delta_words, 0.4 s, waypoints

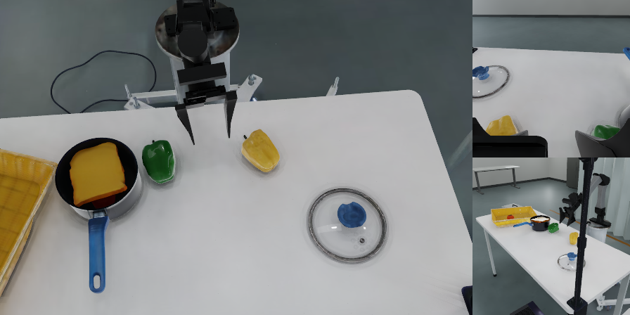R -47 861 529, 20 45 -87, -98 2 -21, 74. Camera 971, 1 87 48, 100 -1 0

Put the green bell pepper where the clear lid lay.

R left 126 down 3 away 52 tipnear 7 cw 6 tipright 1 close 1
